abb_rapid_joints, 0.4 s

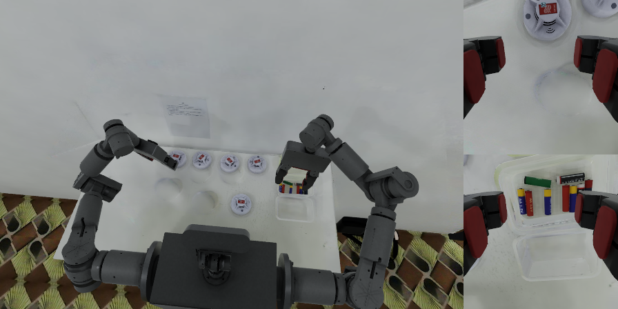R joints 13 74 11 -65 -83 -106 -121, 483 -284 80, 0 4 -100, -15 -99 -4, 106. L joints -153 -72 129 -105 -54 120 -38, 526 333 98, 28 -12 -95, -38 -93 1, 106. Camera -135 -40 1271, 53 4 -85, 9 -100 1
T_ROB_R: MoveAbsJ [13.1,74.0,11.0,-65.0,-83.0,-106.2,-120.6], vmax, fine, tool0;
T_ROB_R: g_MoveTo 106.0;
T_ROB_L: MoveAbsJ [-152.9,-71.8,129.1,-105.2,-54.4,120.3,-38.3], vmax, fine, tool0;
T_ROB_L: g_MoveTo 106.0;

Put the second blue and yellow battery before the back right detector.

T_ROB_R: MoveAbsJ [13.2,74.1,10.6,-65.2,-83.2,-106.4,-120.6], vmax, fine, tool0;
